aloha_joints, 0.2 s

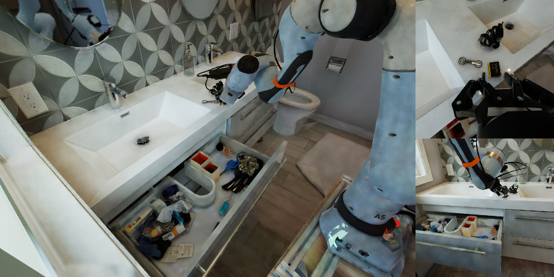R joints 3 22 -19 -120 -83 176 -86, 660 -134 22, 56 -32 -77, -42 -90 7, 55. Camera 59 527 524, 57 -51 -64, -67 -75 0
[0.044, 0.378, -0.333, -2.101, -1.452, 3.080, -1.499, 0.65]

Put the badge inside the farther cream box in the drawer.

[0.044, 0.408, -0.337, -2.070, -1.476, 3.089, -1.477, 0.65]
